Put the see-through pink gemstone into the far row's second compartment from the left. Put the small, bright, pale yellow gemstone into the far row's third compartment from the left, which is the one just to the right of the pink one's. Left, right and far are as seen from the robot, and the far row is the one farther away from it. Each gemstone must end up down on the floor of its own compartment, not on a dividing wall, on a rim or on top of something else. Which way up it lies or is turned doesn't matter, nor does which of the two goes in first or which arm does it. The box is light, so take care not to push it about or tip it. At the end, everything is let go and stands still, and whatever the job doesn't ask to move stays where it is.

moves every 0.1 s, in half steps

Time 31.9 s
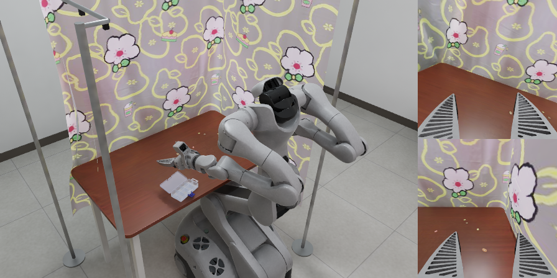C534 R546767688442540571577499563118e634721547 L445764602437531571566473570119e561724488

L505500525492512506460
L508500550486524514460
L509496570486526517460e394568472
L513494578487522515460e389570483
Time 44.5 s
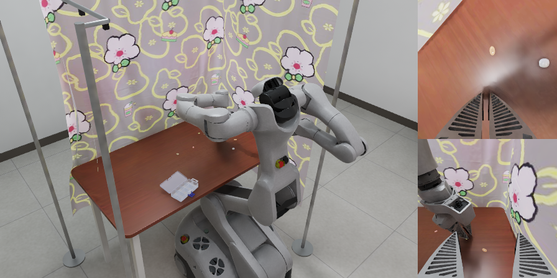C534 R546767688442540571577499563118e634721547 L508802700501594534504534406010e470686608

L502500488
L501496496
L501488498
L500480500
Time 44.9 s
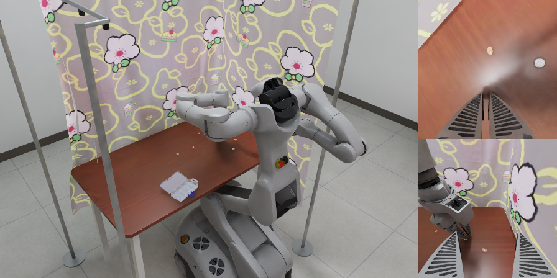C534 R546767688442540571577499563118e634721547 L508801699501594533504533406010e470685609

L498482496488492498508
L495486488477484496508
L497488497484488497505
L501490498486490499500
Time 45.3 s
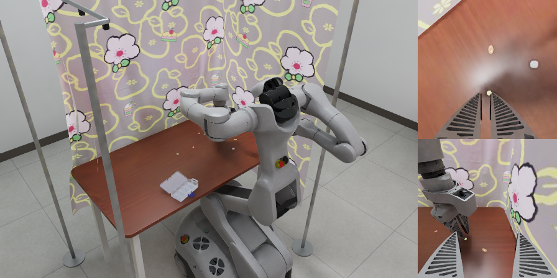C534 R546767688442540571577499563118e634721547 L506800696501598521513521403017e476683611

L501494493483490499500
L499492494483490499500
L501492496488492498500
L500496497488490498500
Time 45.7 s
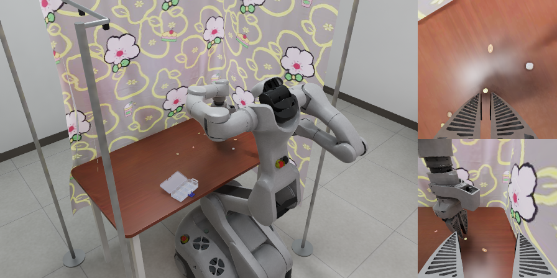C534 R546767688442540571577499563118e634721547 L505799694501599511521510403017e484682614

L499500492481488498500
L502500494484490497500
L508500499494496498500
L507502498
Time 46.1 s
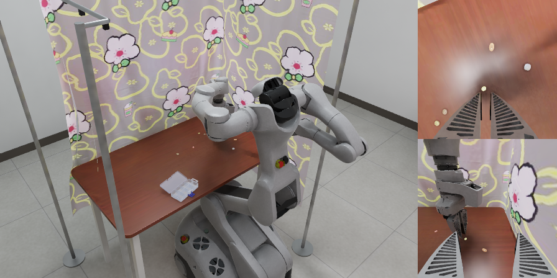C534 R546767688442540571577499563118e634721547 L505799694501600503526502404017e492682616

L504502498
L503502497e509496502
hold
L498494506
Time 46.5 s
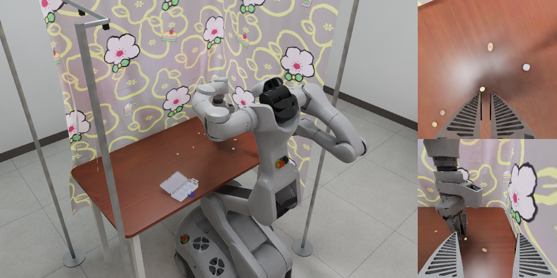C534 R546767688442540571577499563118e634721547 L505799693502600502527502404017e493681616

hold
hold
hold
L502504504
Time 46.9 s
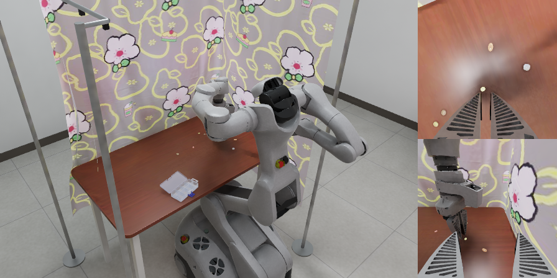C534 R546767688442540571577499563118e634721547 L505799693502600503526502404017e493681616

L505506507
L506508502
L507510501
L505510504
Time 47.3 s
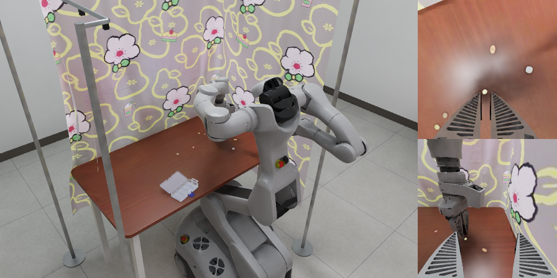C534 R546767688442540571577499563118e634721547 L506800695502600503526502404017e496682616

L503510503e529504503
L503510503e530506501
L505502512
L505502507
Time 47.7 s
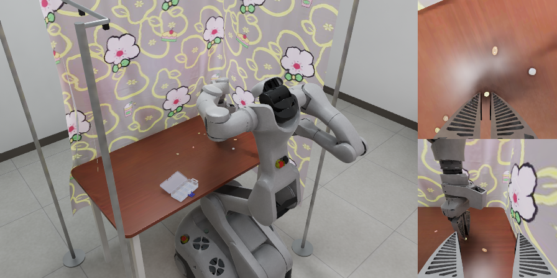C534 R546767688442540571577499563118e634721547 L507801696502600503526502404017e501683617

L503510500
L498512499
L500512497
L500512497
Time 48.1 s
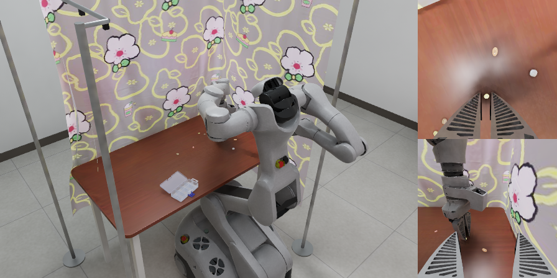C534 R546767688442540571577499563118e634721547 L507802696502600503526502404017e502684617

L498510499
L498510499
L497508497
L497508497
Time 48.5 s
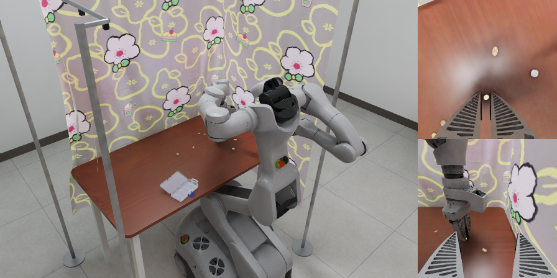C534 R546767688442540571577499563118e634721547 L507804696502600503526502404017e503685617

L498508499e510510500
L497510500e511510499
L500500500
L500500500
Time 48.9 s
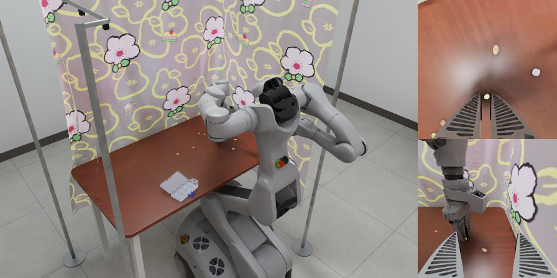C534 R546767688442540571577499563118e634721547 L507804696502600503526502403018e504686617

L500498500
hold
L500502500
L500506500
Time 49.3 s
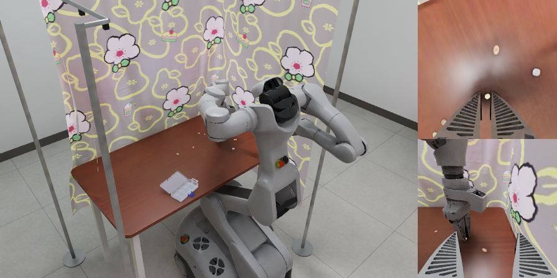C534 R546767688442540571577499563118e634721547 L507804696502600503526502404018e504685617

L500506497
L500504497
L500504497
L500504497
L500504497
L500504497
L500504497
L500504497
L500504497500500500493
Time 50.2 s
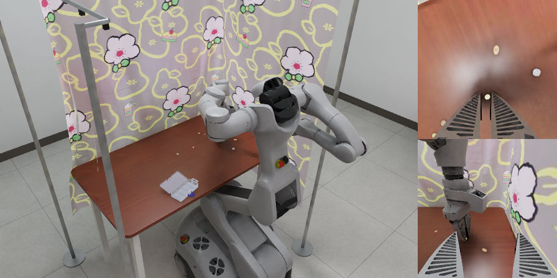C534 R546767688442540571577499563118e634721547 L507804696502600503526502403017e504686617

L500504497500500500493
hold
L500500497
hold
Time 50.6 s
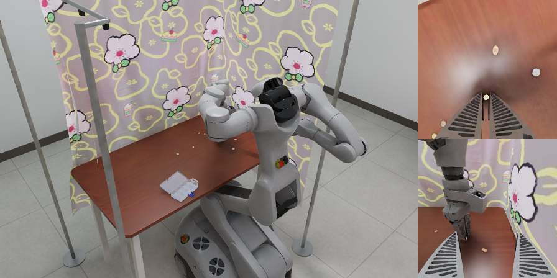C534 R546767688442540571577499563118e634721547 L507804696502600503525503403011e503685617

Le507504501
Le510504500
hold
Le504508501
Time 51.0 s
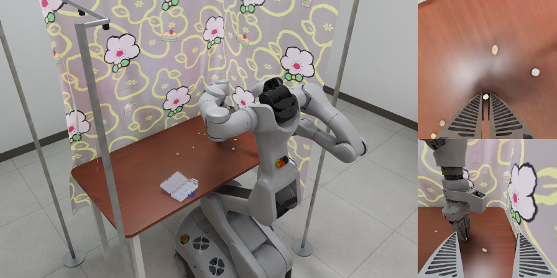C534 R546767688442540571577499563118e634721547 L507804696502600503526502403011e503685617

Le503508500
hold
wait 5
L498502499
hold
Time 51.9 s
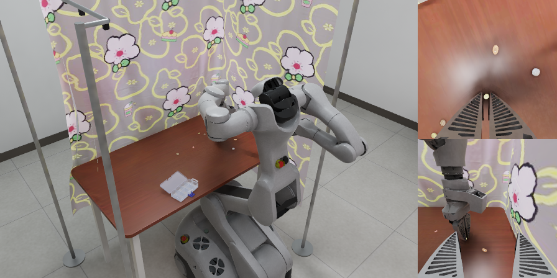C534 R546767688442540571577499563118e634721547 L507804696502600503526502403011e503685617

hold
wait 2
L502502501
hold
hold
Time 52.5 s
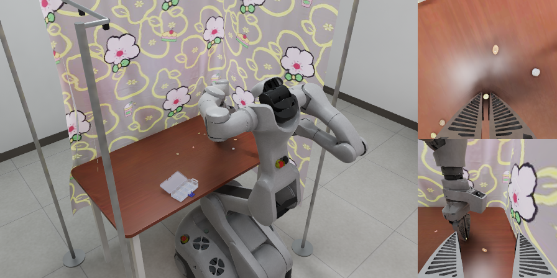C534 R546767688442540571577499563118e634721547 L507804696502600503527502404011e504685617

hold
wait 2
L500502500500500500495
L500502500500500500495
L500502500500500500495
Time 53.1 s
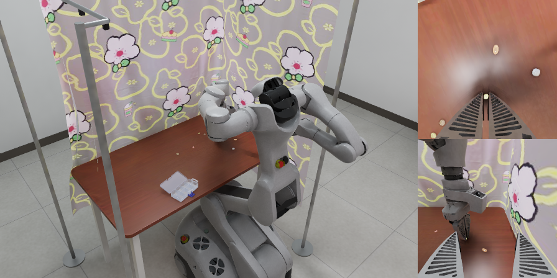C534 R546767688442540571577499563118e634721547 L507805696502600503527502404008e504685617

L500502500500502500495
L500502500500502500495
L500502500500500500509
hold
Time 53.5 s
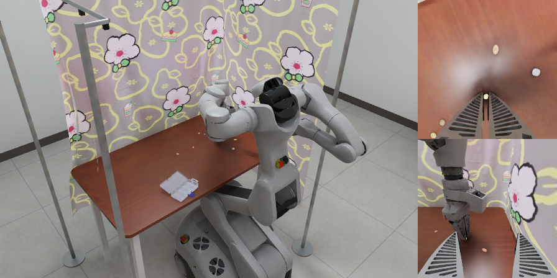C534 R546767688442540571577499563118e634721547 L507805696502600503527502404008e504685617

hold
hold
L500486500
L500470497499496502500
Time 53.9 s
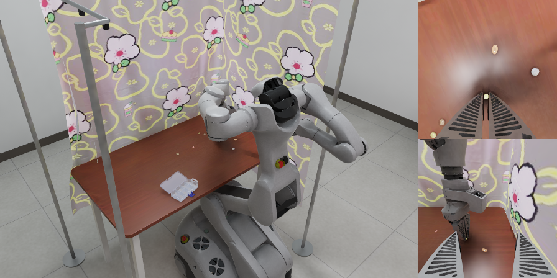C534 R546767688442540571577499563118e634721547 L506803695501600502527502404008e502684617

L493452484499492502500
L486446470500490500500
L469450453500488503500
L460456441500488503500
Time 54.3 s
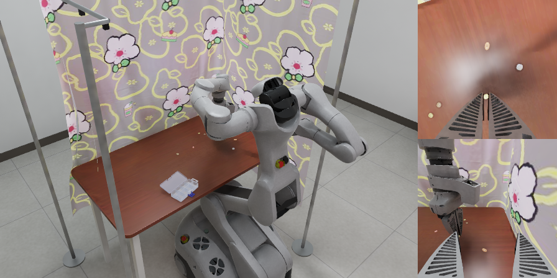C534 R546767688442540571577499563118e634721547 L504795687501600502533501406008e489674614

L457464423500486503500
L451470412499484504500
L445476394497482503500
L442478385497482503500
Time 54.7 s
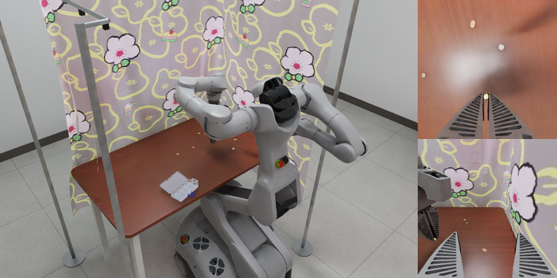C534 R546767688442540571577499563118e634721547 L496790668498600501543502410008e470668606

L437484375497480503500
L441492368496478502500
L437492372497478503500
L432486379501478506500e441442417
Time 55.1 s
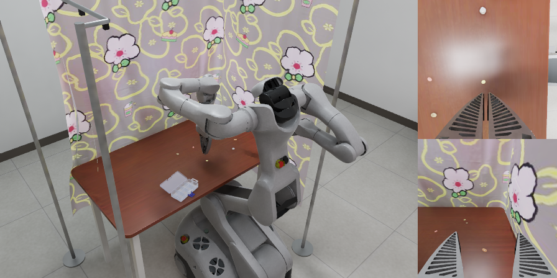C534 R546767688442540571577499563118e634721547 L485789640497600497556499417007e454663592

L430488377501478506500e439458408
L437490385503480503500
L442496385502480501500
L446500383500480503500e458478397
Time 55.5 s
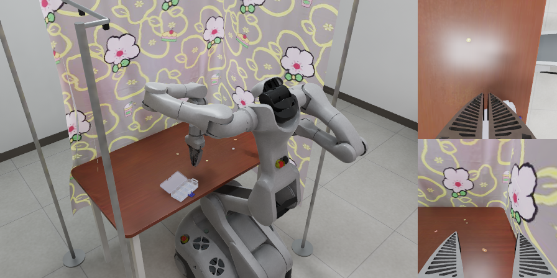C534 R546767688442540571577499563118e634721547 L472790613494600495567500426007e442659574

L454502399500482503500e472474409
L461498418502484501500
L468502435503486500500
L475506443502488501500
